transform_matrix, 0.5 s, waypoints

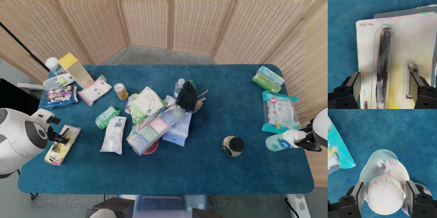R 423 -448 270, 0 -1 -100, -88 47 0, 45. L 344 540 41, 1 -1 -100, -26 -97 0, 54. Camera 244 12 848, 36 5 -93, 12 -99 -1
right matrix: -0.473 -0.881 0.000 0.423 -0.881 0.473 -0.006 -0.448 0.005 -0.003 -1.000 0.270; gripper: 0.045
left matrix: 0.965 -0.262 0.013 0.344 -0.262 -0.965 -0.006 0.540 0.014 0.002 -1.000 0.041; gripper: 0.054

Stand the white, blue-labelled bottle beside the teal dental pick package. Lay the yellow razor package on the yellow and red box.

right matrix: -0.475 -0.880 -0.001 0.423 -0.880 0.475 -0.008 -0.447 0.007 -0.003 -1.000 0.216; gripper: 0.006
left matrix: 0.965 -0.261 0.012 0.344 -0.261 -0.965 -0.006 0.540 0.013 0.002 -1.000 0.041
